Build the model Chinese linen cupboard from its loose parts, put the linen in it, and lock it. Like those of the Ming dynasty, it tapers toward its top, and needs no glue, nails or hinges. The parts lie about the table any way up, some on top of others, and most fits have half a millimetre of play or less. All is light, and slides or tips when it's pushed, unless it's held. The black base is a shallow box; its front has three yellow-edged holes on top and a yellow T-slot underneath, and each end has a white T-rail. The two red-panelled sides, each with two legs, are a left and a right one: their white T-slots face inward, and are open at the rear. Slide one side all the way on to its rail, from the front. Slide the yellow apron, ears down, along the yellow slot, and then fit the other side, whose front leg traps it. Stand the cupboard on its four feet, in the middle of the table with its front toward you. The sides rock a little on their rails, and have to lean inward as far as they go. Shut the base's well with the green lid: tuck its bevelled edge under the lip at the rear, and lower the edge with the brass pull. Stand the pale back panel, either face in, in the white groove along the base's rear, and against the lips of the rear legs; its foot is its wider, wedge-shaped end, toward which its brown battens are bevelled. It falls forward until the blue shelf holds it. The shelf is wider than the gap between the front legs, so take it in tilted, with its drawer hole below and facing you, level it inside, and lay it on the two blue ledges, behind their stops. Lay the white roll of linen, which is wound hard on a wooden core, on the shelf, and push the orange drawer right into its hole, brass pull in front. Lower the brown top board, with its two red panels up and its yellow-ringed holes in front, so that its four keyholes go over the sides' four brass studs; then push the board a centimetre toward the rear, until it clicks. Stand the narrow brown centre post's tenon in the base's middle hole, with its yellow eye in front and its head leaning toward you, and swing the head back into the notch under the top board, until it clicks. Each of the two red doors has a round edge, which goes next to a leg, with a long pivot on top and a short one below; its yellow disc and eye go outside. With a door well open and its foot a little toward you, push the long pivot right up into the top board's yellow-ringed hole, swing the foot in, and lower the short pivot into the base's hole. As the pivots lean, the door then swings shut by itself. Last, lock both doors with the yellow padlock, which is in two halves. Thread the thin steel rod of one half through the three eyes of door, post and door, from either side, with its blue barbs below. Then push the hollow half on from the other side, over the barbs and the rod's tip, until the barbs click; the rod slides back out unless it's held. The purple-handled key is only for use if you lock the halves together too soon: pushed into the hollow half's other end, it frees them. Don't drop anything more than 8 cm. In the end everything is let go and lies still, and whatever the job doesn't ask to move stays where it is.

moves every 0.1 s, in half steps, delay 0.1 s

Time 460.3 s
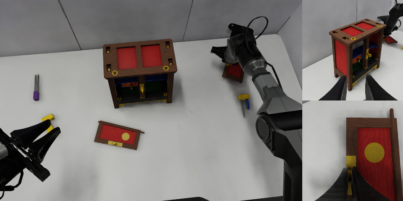C568 R572678364517591539593498463004 L446616282557531576580500440021

R442460447506482495498
R444478449506482495498
R446484447506480495498
R451484442506478497498
